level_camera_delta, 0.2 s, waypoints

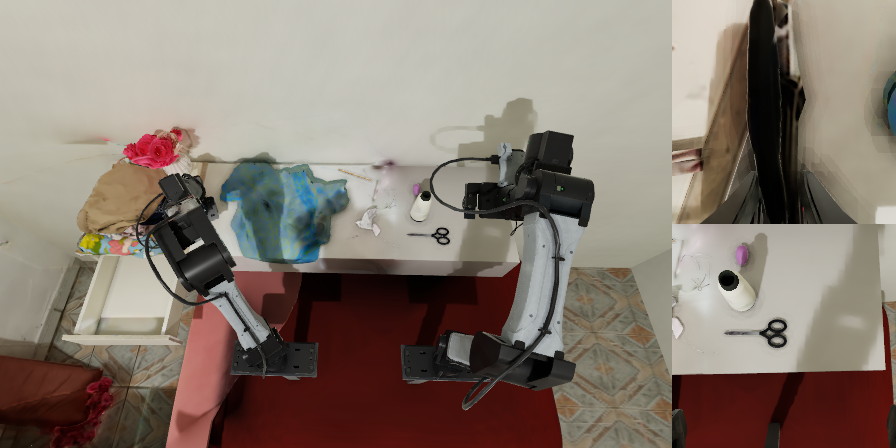R 311 642 374, 0 89 46, 100 2 -3, 98. L -403 934 522, -15 85 50, 96 0 29, 22. Camera 1062, -1 89 46, 100 1 0

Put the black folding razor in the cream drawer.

R500500500500500500501 L501491500500500500493
